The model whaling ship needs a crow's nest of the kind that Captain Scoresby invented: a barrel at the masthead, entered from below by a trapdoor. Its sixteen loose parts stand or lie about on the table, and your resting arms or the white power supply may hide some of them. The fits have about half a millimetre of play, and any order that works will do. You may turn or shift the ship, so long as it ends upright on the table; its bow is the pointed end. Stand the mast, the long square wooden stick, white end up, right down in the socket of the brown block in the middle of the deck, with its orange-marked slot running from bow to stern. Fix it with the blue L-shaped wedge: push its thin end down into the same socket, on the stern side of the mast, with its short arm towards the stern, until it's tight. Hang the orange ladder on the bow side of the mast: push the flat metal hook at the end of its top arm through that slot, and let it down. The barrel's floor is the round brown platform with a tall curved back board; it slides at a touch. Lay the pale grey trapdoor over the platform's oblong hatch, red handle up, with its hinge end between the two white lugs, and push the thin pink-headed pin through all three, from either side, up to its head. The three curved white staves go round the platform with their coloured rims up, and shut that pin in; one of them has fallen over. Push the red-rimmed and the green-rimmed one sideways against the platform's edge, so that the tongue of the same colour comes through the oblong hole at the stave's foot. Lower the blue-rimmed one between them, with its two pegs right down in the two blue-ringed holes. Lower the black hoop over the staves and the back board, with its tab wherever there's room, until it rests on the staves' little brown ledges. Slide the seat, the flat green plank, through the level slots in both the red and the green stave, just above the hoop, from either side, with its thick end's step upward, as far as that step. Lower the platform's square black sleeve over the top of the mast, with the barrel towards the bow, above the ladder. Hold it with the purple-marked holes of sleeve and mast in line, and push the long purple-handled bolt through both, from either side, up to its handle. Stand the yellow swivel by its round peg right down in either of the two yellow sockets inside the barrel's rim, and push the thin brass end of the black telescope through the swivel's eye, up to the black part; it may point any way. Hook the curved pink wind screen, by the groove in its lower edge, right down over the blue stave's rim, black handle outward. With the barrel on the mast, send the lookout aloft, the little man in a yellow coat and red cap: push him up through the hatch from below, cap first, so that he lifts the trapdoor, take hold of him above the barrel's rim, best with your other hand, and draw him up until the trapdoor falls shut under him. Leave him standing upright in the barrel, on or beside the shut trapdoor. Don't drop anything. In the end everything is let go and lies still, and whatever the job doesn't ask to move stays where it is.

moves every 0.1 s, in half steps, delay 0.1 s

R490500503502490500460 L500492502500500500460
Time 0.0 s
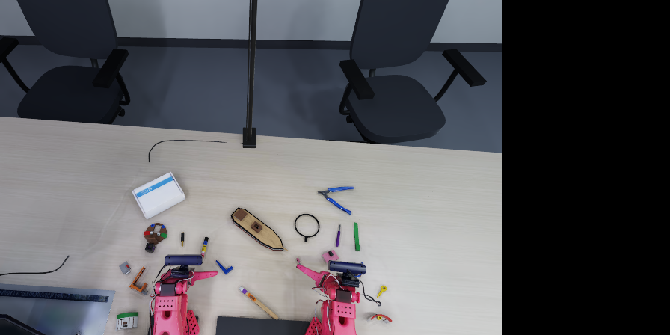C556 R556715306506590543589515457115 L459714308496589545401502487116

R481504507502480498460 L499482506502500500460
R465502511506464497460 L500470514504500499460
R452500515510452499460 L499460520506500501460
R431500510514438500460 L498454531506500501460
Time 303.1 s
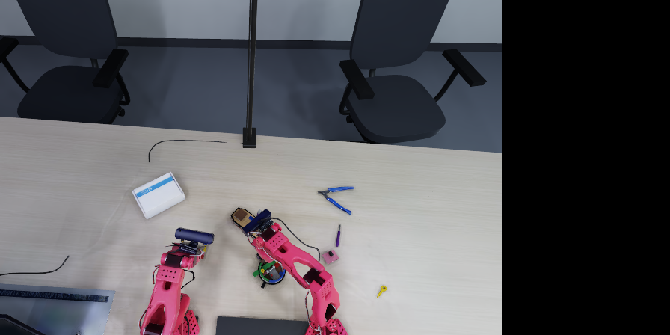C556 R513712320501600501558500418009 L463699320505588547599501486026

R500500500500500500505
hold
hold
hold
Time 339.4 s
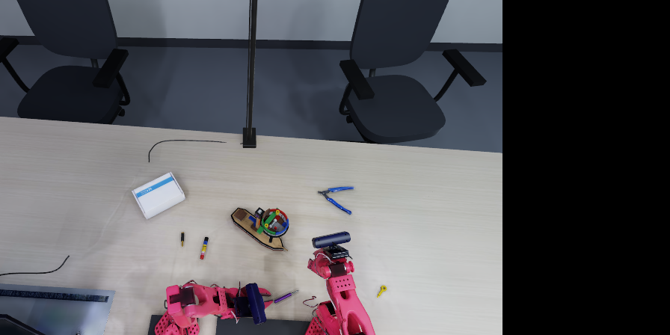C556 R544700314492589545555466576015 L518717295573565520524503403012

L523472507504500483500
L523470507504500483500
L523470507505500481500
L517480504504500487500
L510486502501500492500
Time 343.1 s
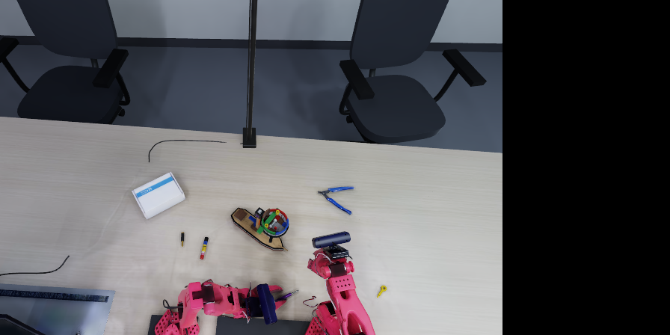C556 R544700314492589545555466576015 L527719296579558520528495404013

L500500500500500500487
L502498500500500500494
L500500500500500500494
L500498500502500498494
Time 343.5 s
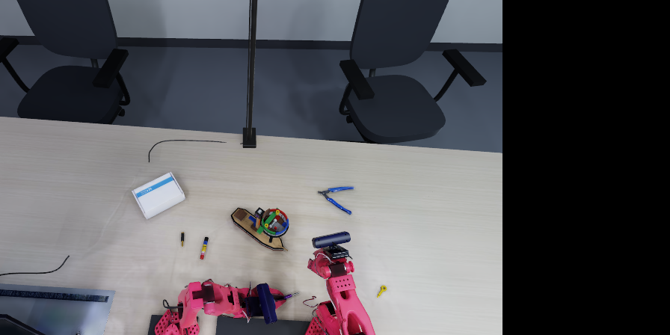C556 R544700314492589545555466576015 L527719296579558520528496404007

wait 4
L498492498500500502494
L498482498
L494466511500496500494
L489458520500492502494
L473444547502480502494
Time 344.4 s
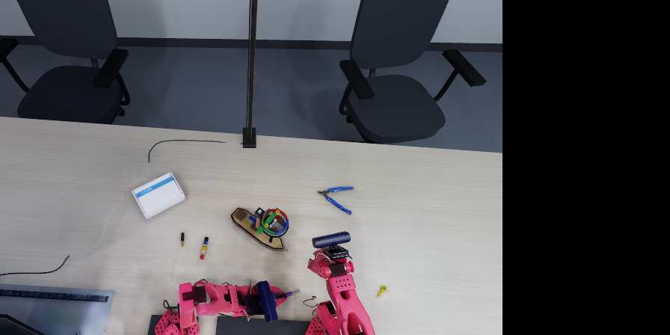C556 R544700314492589545555466576015 L526713298578558522530496405007

L455436567502470502494
L436434570504464501494
L421436564505464503494
L416444563505460503494
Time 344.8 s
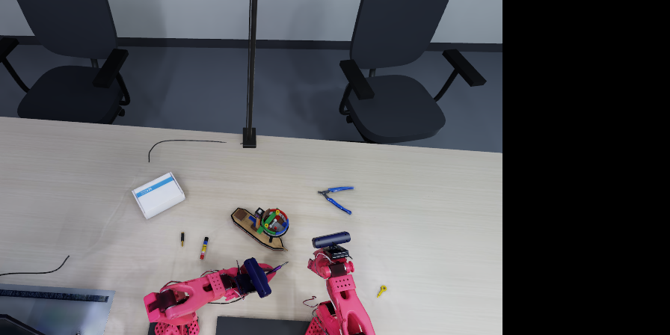C556 R544700314492589545555466576015 L513698312569558543553499415007

L418448561504458501494
L429458555504462501494
L445466549506468499494
L465480540504478499494
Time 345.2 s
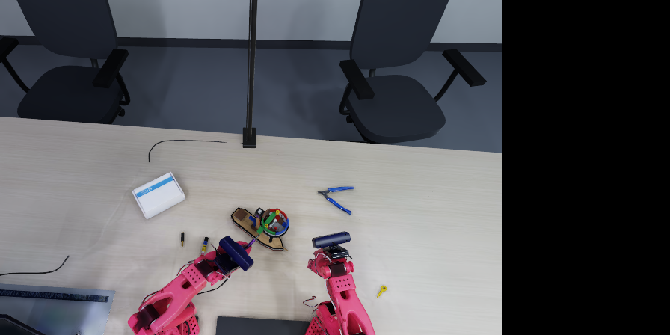C556 R544700314492589545555466576015 L498691324553559561575502433007

L483488535502484500494
L493496519500492500494
L497498507
hold
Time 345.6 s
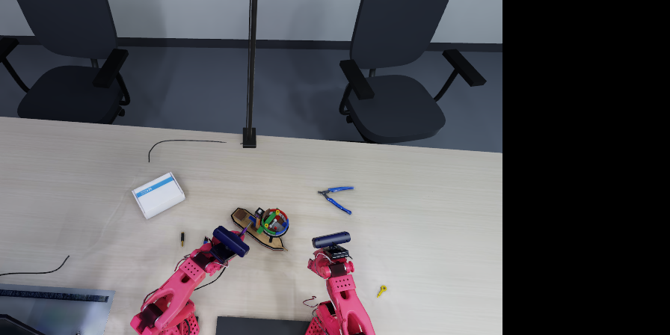C556 R544700314492589545555466576015 L495690328548559565579503439007

L500496502
hold
hold
hold
hold
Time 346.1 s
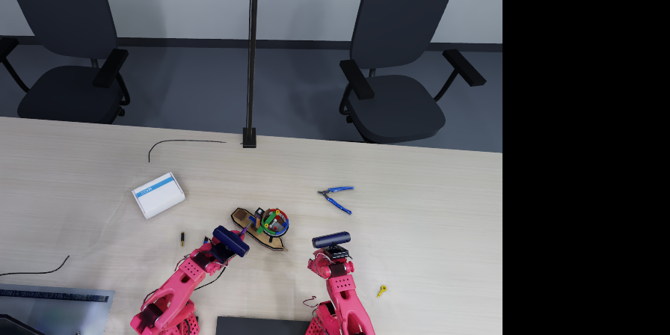C556 R544700314492589545555466576015 L496689329548559565579503439007

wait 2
L503498504502502502494
L505498507505504505494
L507498509503506508494
L510496511505506505494
L507496509505504503494
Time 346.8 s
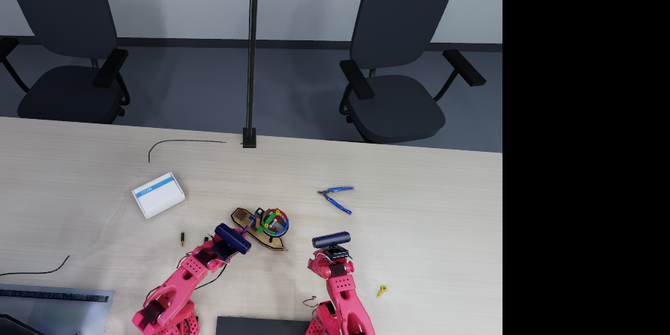C556 R544700314492589545555466576015 L497689330548560564576508436007

L509498507502504502494
L513498506502504502494
L510498502
L509500503
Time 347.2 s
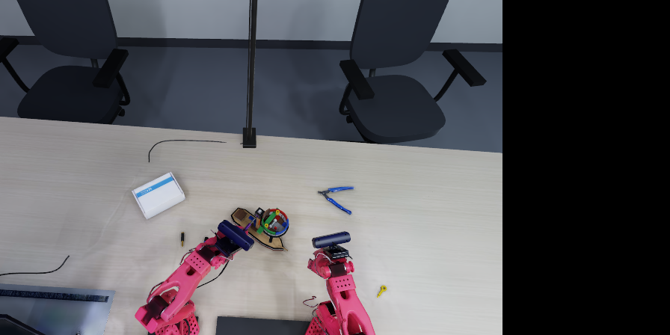C556 R544700314492589545555466576015 L498689332548560564575510435007

L507502507
L507502505
L507500505
L509500505
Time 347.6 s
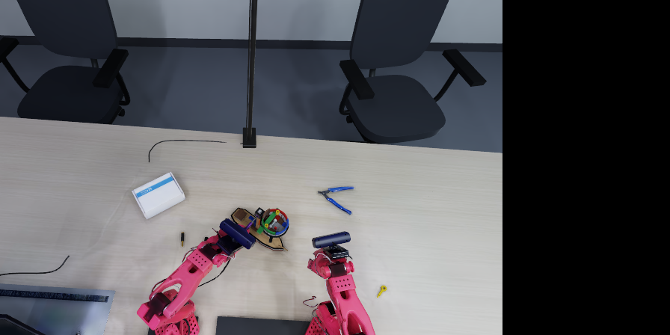C556 R544700314492589545555466576015 L499690333548560564575510435007

L509500505
L509498509
L512496510
L507496505
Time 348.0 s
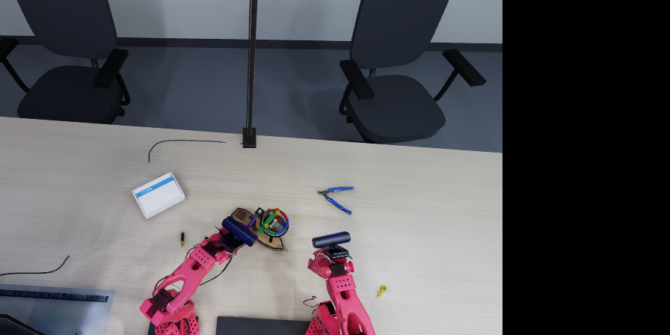C556 R544700314492589545555466576015 L500690335548560564575510435007

L507498505
L511498508
L509498505
L507498505
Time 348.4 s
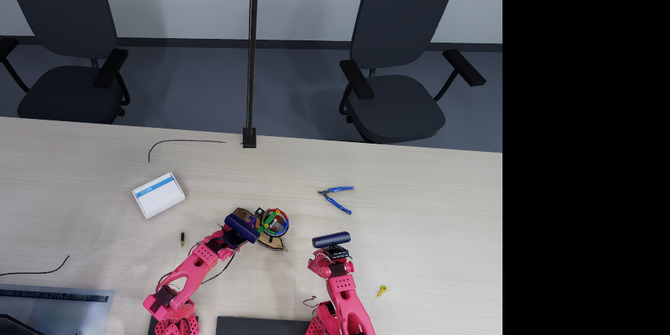C556 R544700314492589545555466576015 L501690336548560564575510435007

L509498509
L509498507
L509498505
L509498509
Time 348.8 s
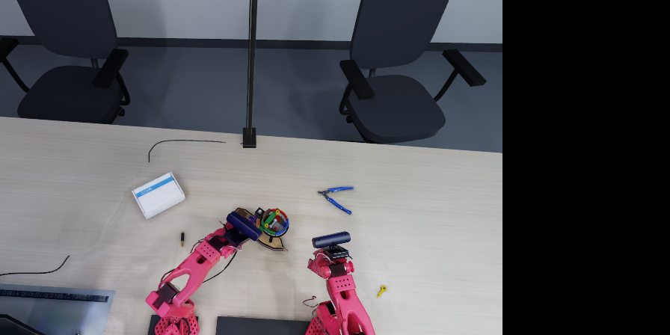C556 R544700314492589545555466576015 L503690338548560564575510435007

L509498507
L500500500
L500500500
hold
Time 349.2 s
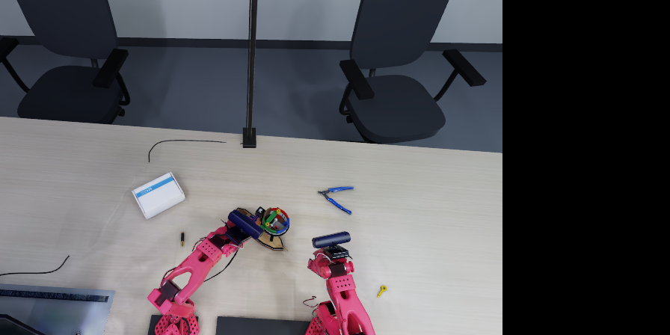C556 R544700314492589545555466576015 L503690338548560564575510435007

hold
L501498496
L499498494
L499500496
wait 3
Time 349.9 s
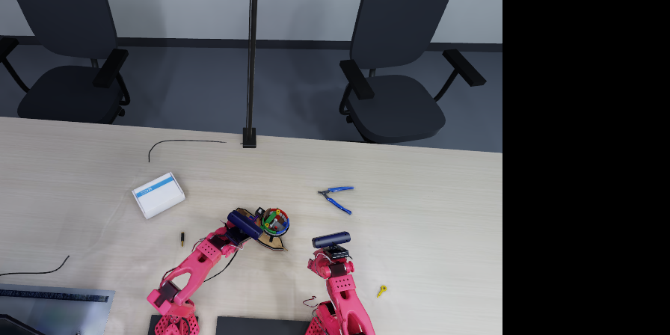C556 R544700314492589545555466576015 L503690338548560564575510435007

L502498498500500500514
L500500498500500500508
L500500500500500500505
hold
hold
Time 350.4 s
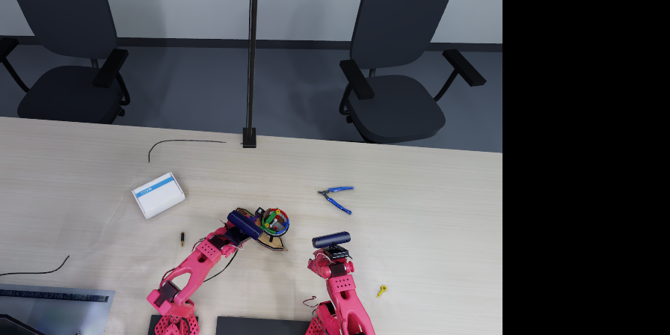C556 R544700314492589545555466576015 L503690338548559565575510435015

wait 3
L499500496498500500500
L499500490496500499500
L494492485
L487490478
L481484479498498500500
L476484477
